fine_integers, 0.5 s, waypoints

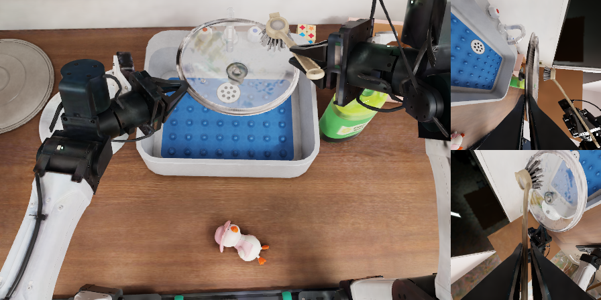R 350 -100 441, 51 73 -45, -62 -5 -78, 13. L 374 81 317, 60 -72 -35, 21 -29 94, 6. Camera 31 16 894, 36 -2 -93, -3 -100 1
35014,-10042,44056,-17334,10750,-703,1347,37365,8101,31727,18517,6431,4761,601

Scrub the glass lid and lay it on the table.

34924,-9959,44349,-17334,10700,-687,0,37379,8755,32619,18753,5913,5316,0
